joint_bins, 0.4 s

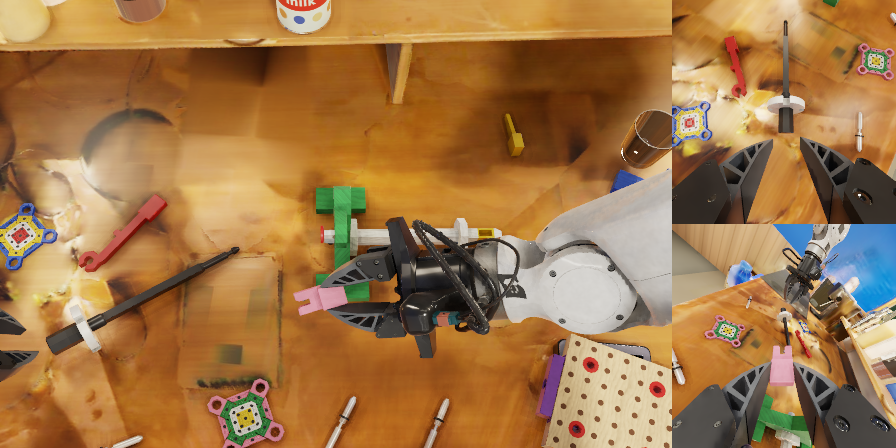R joints 34 -64 -76 -124 35 -27 -25, 301 26 151, 9 88 -46, 76 24 61, 25. L joints -77 -38 129 -111 -67 -5 -31, 275 397 86, 18 -32 -93, -84 -54 2, 43. Camera 94 39 784, 42 -1 -91, -4 -100 0

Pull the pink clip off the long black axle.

113 125 130 132 151 125 133 1 128 128 128 128 128 128 128 121
